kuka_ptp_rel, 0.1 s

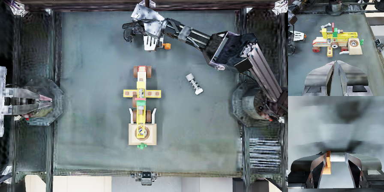R joints -31 54 -43 -9 100 -24, 274 -58 16, -5 -40 -91, 99 -10 -1, 31. L joints 0 -62 41 0 58 0, 1 256 310, -1 -79 -61, -100 2 -1, 0. Camera -1 1 700, 4 2 -100, 1 -100 -2

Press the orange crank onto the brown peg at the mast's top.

R: PTP_REL {A1 -0.03, A2 0.16, A3 -0.28, A4 0.02, A5 0.28, A6 -0.07}
R: GRIP(0.0)
L: PTP_REL {A1 0.02, A2 0.10, A3 -0.09, A4 -0.01, A5 -0.01, A6 0.02}
